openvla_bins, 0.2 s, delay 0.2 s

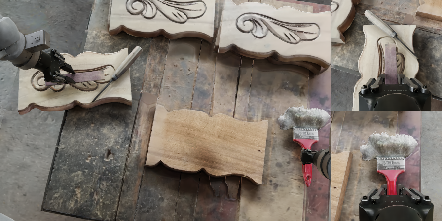R 402 120 1174, 2 -3 100, 100 6 -2, 23. L -272 -98 1215, 42 24 88, 12 94 -31, 30. Camera 1183, 0 -31 -95

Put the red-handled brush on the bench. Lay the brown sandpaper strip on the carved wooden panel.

128 130 132 128 128 128 0 128 128 132 129 130 131 0
